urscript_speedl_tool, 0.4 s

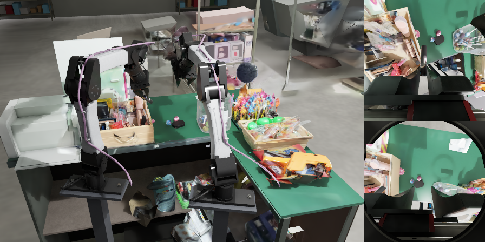R 4 558 1324, -21 73 65, 95 -1 33, 50. L -159 569 1204, 19 82 55, 98 -19 -6, 18. Camera 771, 0 50 87, 100 0 0

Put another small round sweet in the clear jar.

speedl(in_tool([-0.054, -0.042, 0.116, -0.06, -0.13, 0.10]), a=5) # right
rq_move(105) # right
speedl(in_tool([-0.034, -0.088, -0.006, 0.32, -0.34, -0.14]), a=5) # left
rq_move(255) # left
